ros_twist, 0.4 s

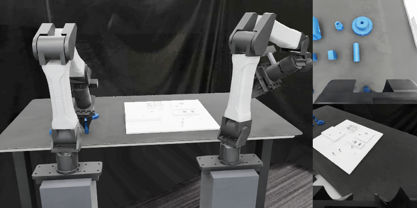R 239 -431 157, 67 46 -58, 57 -82 1, 48. L 298 230 31, 54 -3 -84, -7 -100 -1, 13. Camera -843 66 496, 94 -9 -32, -10 -100 0

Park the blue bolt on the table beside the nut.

right_twist: {linear: {x: 0.000, y: 0.000, z: 0.000}, angular: {x: 0.00, y: 0.00, z: 0.00}}
right_gripper: {position: 0.048}
left_twist: {linear: {x: 0.000, y: -0.002, z: -0.001}, angular: {x: 0.00, y: 0.00, z: 0.00}}
left_gripper: {position: 0.000}
